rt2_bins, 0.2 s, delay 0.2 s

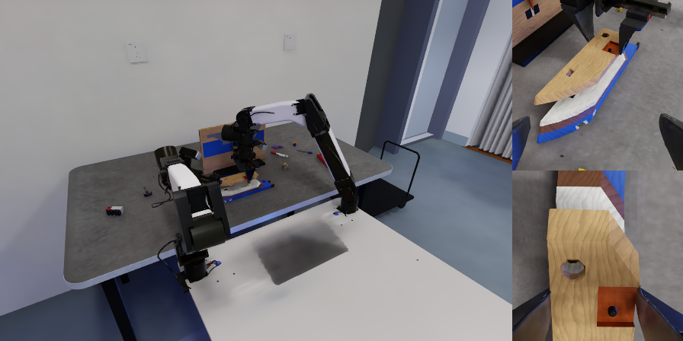R 298 -24 84, 0 -1 -100, -100 0 0, 54. L 208 163 170, 44 -75 -48, -86 -51 0, 88. Camera -577 430 666, 75 -43 -49, -50 -87 0

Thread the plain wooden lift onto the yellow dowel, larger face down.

0 129 128 127 128 128 128 217 128 128 128 128 128 128 0
